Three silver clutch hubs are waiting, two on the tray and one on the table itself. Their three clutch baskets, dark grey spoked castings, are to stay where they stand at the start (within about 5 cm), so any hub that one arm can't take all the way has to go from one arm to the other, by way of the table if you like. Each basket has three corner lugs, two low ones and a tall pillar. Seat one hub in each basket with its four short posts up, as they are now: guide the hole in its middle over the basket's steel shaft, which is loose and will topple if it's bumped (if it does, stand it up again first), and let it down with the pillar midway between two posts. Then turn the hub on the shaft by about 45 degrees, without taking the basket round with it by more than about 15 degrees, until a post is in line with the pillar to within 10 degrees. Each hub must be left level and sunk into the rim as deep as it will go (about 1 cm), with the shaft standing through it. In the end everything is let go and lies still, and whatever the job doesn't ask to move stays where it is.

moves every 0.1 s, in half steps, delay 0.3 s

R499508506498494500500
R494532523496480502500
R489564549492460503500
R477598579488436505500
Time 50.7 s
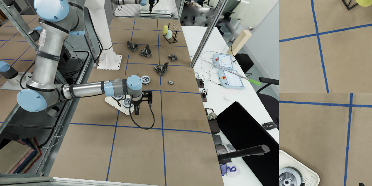C555 R501691352503600504500504400089 L546685728502600501477502403088

R464626608488416505500
R448640630490402503500
R433642641494396503500
R421632642498400502500
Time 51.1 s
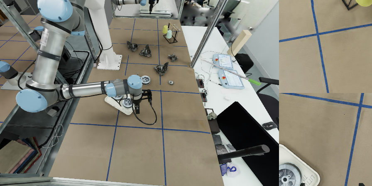C555 R499700359501600501518500402089 L546685728502600501477502403088

R422612628502412502500
R433584601504432500500
R452554567504456500500
R470530539504474500500
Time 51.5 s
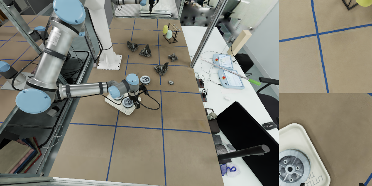C555 R492716376500600498557499418089 L546685728502600501477502403088

R484516520502486500500
R491508509500494500500
R496504504
hold
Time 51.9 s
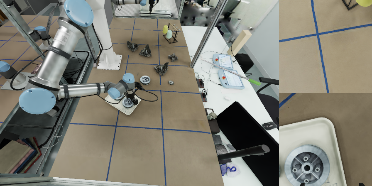C555 R486723384500600500571500430089 L546685728502600501477502403088

hold
hold
hold
R493518511
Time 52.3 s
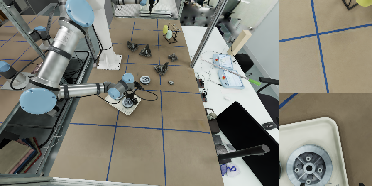C555 R486723384500600500572500430089 L546685728502600501477502403088

R476562539
R456602564
R449612571502498500500
R458588560
R470558541
R482532524
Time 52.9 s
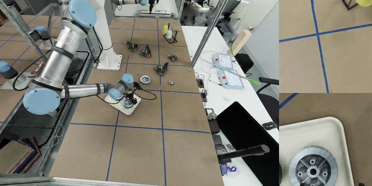C555 R482732390500600499572500430089 L546685728502600501477502403088

R491516511
R497508506
R500504502
hold
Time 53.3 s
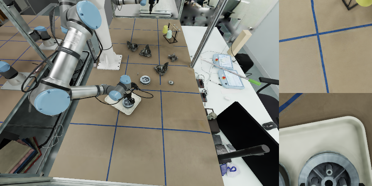C555 R479738394500600500572500431089 L546685728502600501477502403088

hold
hold
R502496498
R502496498
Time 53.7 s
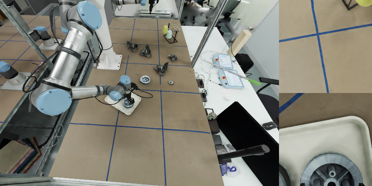C555 R479738394500600500572500431089 L546685728502600501477502403088

R502496498
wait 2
R500498500500500500460
R500498500498500500460
R500500498498500500460
hold
R500500498500500500460
R500502498500500500460
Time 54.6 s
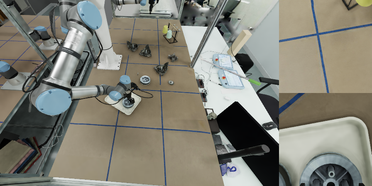C555 R479738394500600500572500431075 L546685728502600501477502403088

R500502500500500500460
R500502500500500500460
hold
hold
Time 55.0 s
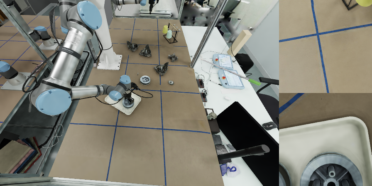C555 R479738394500600500572500431063 L546685728502600501477502403088

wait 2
R500490500
R500478500
R505448506
R509420509
R529402527500494500490
R545392546500488500490
R563394566500484500490
R578398583500480500490
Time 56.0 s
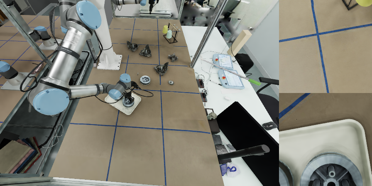C555 R480732395500600500573500431063 L546685728502600501477502403088

R585402590500478500490
R589404594500476500490
R583414587500478500490
R574424577500482500490
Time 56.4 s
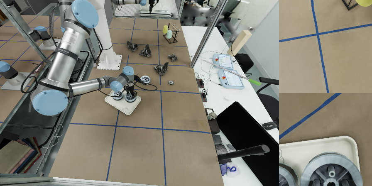C555 R488720403500600500577500436063 L546685728502600501477502403088

R552446555500486500490
R534464537500492500490
R518478520
R509488511
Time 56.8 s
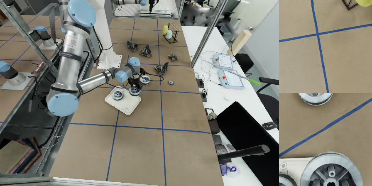C555 R497710413500600500582500443063 L546685728502600501477502403088

R505492506
R502494502
R500496502
hold
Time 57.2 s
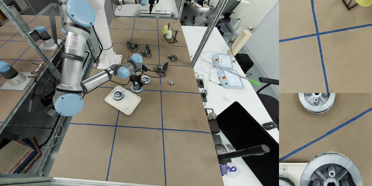C555 R500708415500600500583500445063 L546685728502600501477502403088

hold
R506504503
R528518515500496500490
R560538534500490500490
R598558561500484500490
R637574591500478500490
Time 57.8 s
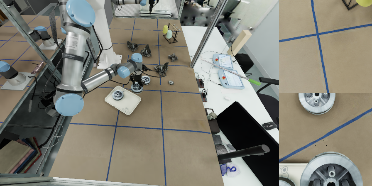C555 R500707416500600500584500445063 L546685728502600501477502403088

R671582624500472500490
R696580658500468500490
R657558632500474500490
R668546655500472500490
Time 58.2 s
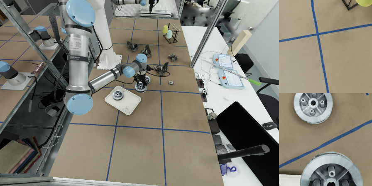C555 R513715424500600500587500451063 L546685728502600501477502403088

R672532676500472500490
R684516703500468500490
R645508667500474500490
R642492677500474500490
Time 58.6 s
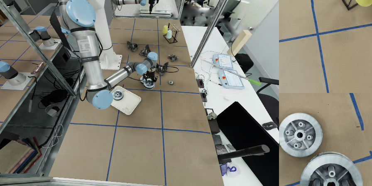C555 R534722442500600500593500462063 L546685728502600501477502403088

R629480676498476500490
R621470677498476500490
R606464663500478500490
R580468627500484500490
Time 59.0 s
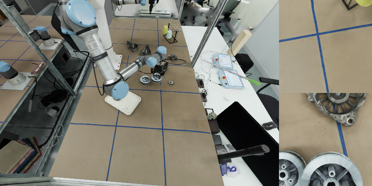C555 R553723464500600500596500473063 L546685728502600501477502403088

R552476585500488500490
R529486549500494500490
R515494527
R505498514
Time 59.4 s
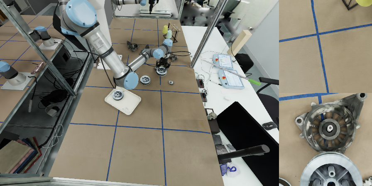C555 R565718482500600500598500481063 L546685728502600501477502403088

R503502506
hold
hold
hold
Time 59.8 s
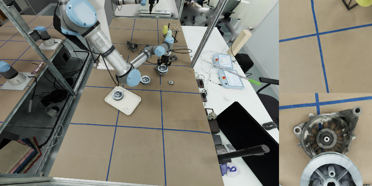C555 R567717485500600500598500482063 L546685728502600501477502403088

R499502512
R500502524
R501502536
R504502542
R504502546
R505502548500502500490
R505502548
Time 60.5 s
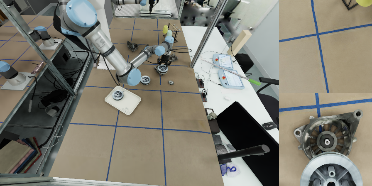C555 R567718488500600500598500482063 L546685728502600501477502403088

R505502548
R504502538
R503502536
R503502534
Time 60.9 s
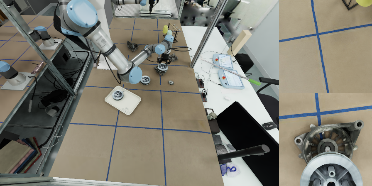C555 R568718494500600500598500482063 L546685728502600501477502403088

R503502532500502500490
R503502530
R503502530
R503502528
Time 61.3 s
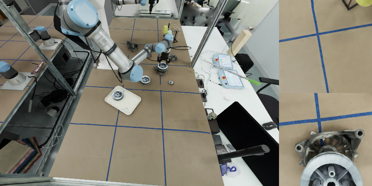C555 R568719498500600500598500481063 L546685728502600501477502403088

R502500526
R502502522
R502504520
R502506518
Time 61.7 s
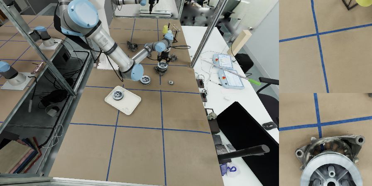C555 R568719501500600500598500481063 L546685728502600501477502403088

R502508516
R501508514
R501508514
R501506510
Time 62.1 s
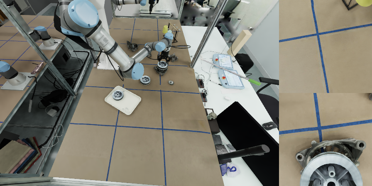C555 R568719503500600500598500481063 L546685728502600501477502403088

R501506508
R501506506
R500506504
R500506504
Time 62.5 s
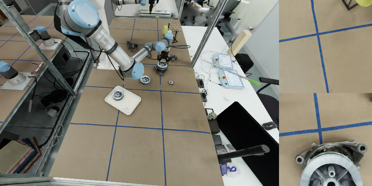C555 R568720505500600500598500481063 L546685728502600501477502403088

R500508504
R502508504
R502508504
R502506504
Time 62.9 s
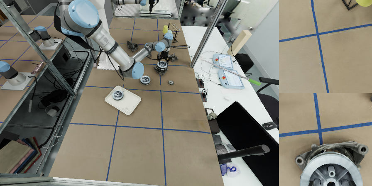C555 R568721505500600500598500481063 L546685728502600501477502403088

R500506502
R500506502
R500508502
R500508502
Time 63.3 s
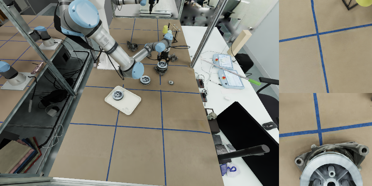C555 R568722505500600500598500481063 L546685728502600501477502403088

R500506502
R500504500
hold
hold
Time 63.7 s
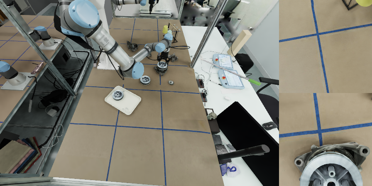C555 R568723505500600500598500481063 L546685728502600501477502403088

hold
R502502500
R502504498
R502506498
R502506498
R500506498
R500506500
R500506500
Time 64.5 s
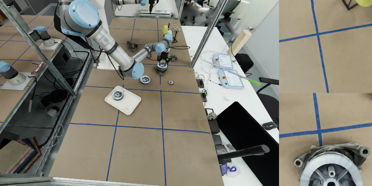C555 R569723505500600500598500481063 L546685728502600501477502403088

R500508498
R500508498
R500506500
R500506498
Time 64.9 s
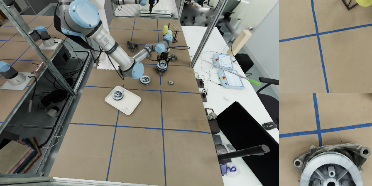C555 R569724505500600500598500481063 L546685728502600501477502403088

R500506498
R500508498
R500508498
R500510498
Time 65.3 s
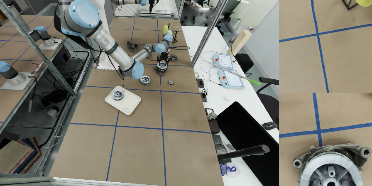C555 R569725505500600500598500481063 L546685728502600501477502403088

R500508498
R500508498
R500508498
R500510498
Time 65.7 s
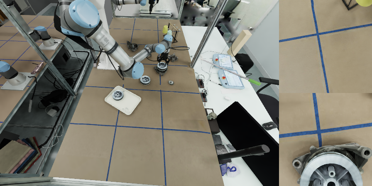C555 R569726505500600500598500481063 L546685728502600501477502403088

R500510498
R500510498
R500508498
R500508498
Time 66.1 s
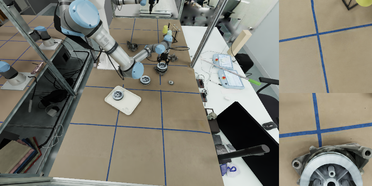C555 R569726505500600500598500481063 L546685728502600501477502403088

R500508498
R500508498
R500508498
R500510498
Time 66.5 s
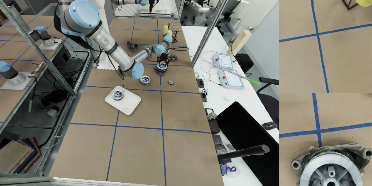C555 R569727505500600500598500481063 L546685728502600501477502403088

R500510498
R500510498
R500508498
R500508498
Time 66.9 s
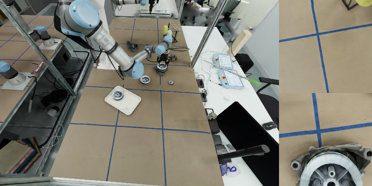C555 R569728505500600500598500481063 L546685728502600501477502403088

R500508498
R500508498
R500508498
R500508500
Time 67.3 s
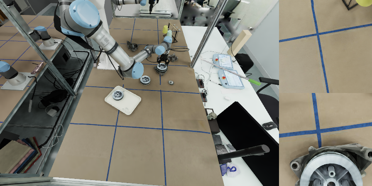C555 R569729505500600500598500481063 L546685728502600501477502403088

R500510500
R500508500
R500508500
R500506500
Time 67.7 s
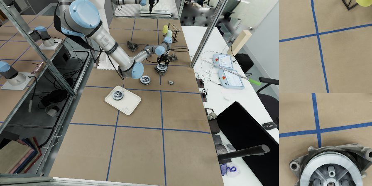C555 R569730505500600500598500481063 L546685728502600501477502403088

R500506500
R500506500
R500506500
R500508500
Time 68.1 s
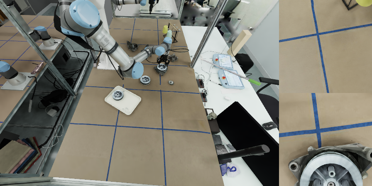C555 R569731505500600500598500481063 L546685728502600501477502403088

R500506500
R500506500
R500506500
R500506500
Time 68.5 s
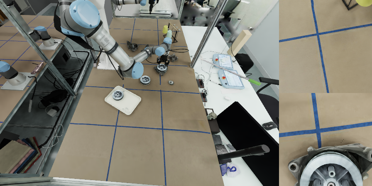C555 R569732505500600500598500481063 L546685728502600501477502403088

R500506500
R500506500
R500506500
hold
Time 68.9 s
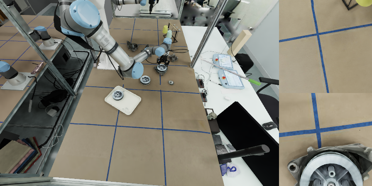C555 R569733505500600500598500481063 L546685728502600501477502403088

hold
hold
R500500500
hold
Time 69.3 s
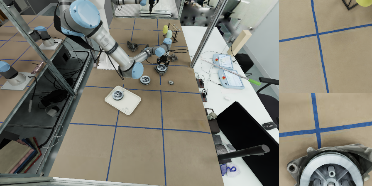C555 R569733505500600500598500481063 L546685728502600501477502403088

R500498500
R498496498
R498496498
R500496498
hold
R500500496500512500490
R500500496500524500490
R500500496500546500490
R500500498500562500490
R502498498500578500490
R502498498500588500490
R500498498500592500490
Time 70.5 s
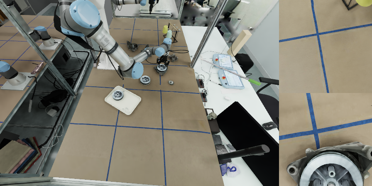C555 R569733505500600500594500465063 L546685728502600501477502403088

R500500498500592500490
R500500498500582500490
R500500496500572500490
R500500496500550500490
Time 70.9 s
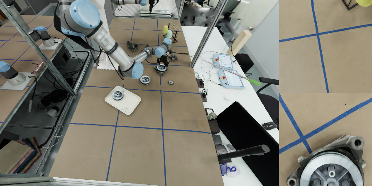C555 R569733505500600500578500437063 L546685728502600501477502403088

R500500498500532500490
R498500498500518500490
R498500498498510500490
hold
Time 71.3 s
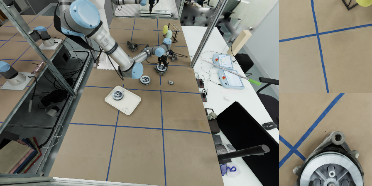C555 R569733505500600500558500418063 L546685728502600501477502403088

hold
hold
hold
hold
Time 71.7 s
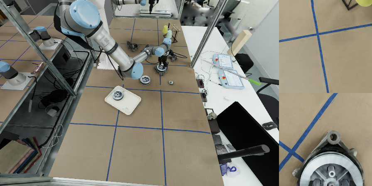C555 R569733505500600500554500416063 L546685728502600501477502403088

hold
hold
R502498502502498500526
R502498502502498500526
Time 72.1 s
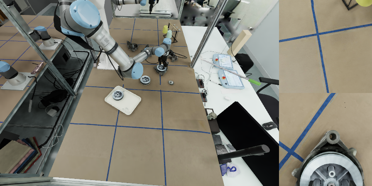C555 R569733505500600499554499416063 L546685728502600501477502403088

R502500502502498500526
R502500502502500500526
R502500500502500500522
R502500498500500500505
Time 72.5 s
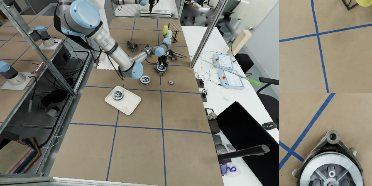C555 R568733505500600499554500416066 L546685728502600501477502403088

hold
hold
hold
hold
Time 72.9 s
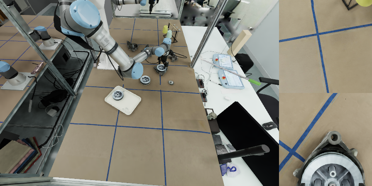C555 R569732505500600500555500416088 L546685728502600501477502403088

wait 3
R502490498
R500478498
R500450500
R498424502
R498406502
R498392502
R498414502
R498440502
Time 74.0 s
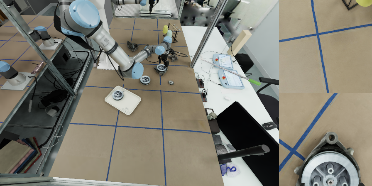C555 R569726505500600499554499416088 L546685728502600501477502403088

R498464502
R498482502
R498490502
R498494504
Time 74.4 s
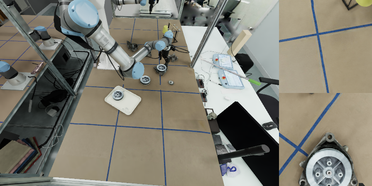C555 R569717505500600499554499416088 L546685728502600501477502403088

R498496504
R498498504
R498498504
R498498502
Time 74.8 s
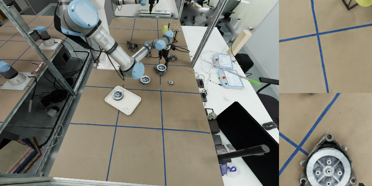C555 R569715505500600500554500416088 L546685728502600501477502403088

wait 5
R489508489500498500500
R462526457500492500500
R421550413500482500500
R372570364500472500500
R326574322500462500500
R353558351500468500500
R329544334500464500500
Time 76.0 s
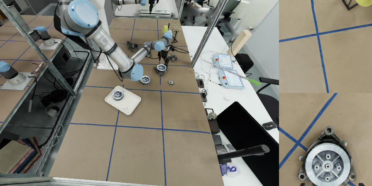C555 R563719498500600500558500419088 L546685728502600501477502403088

R315524329500462500500
R350512366500470500500
R344496364500468500500
R356484379500470500500
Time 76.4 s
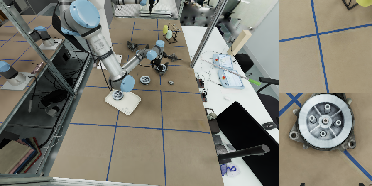C555 R544726478500600500569500428088 L546685728502600501477502403088

R378482399500476500500
R413484430500482500500
R446490457500490500500
R472494479500494500500
